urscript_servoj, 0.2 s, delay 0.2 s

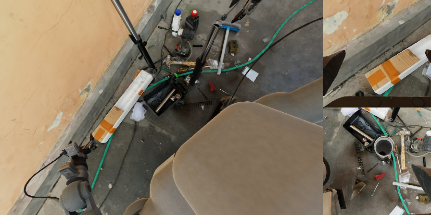R joints -53 -51 5 90 75 -17 -77, 354 -467 682, 21 26 -94, 77 -64 -1, 74. L joints 104 -43 -56 -126 -48 35 6, 425 328 378, 79 -23 -57, -27 -96 1, 101. Camera 121 65 1198, 20 -16 -96, -62 -78 0
servoj([-0.9175, -0.8937, 0.0819, 1.5763, 1.3040, -0.2909, -1.3436]) # right
rq_move(68) # right
servoj([1.8119, -0.7466, -0.9704, -2.1923, -0.8388, 0.6086, 0.1099]) # left
rq_move(0) # left

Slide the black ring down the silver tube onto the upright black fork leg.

servoj([-0.8940, -0.8993, 0.0578, 1.5474, 1.2903, -0.2712, -1.3825]) # right
rq_move(66) # right
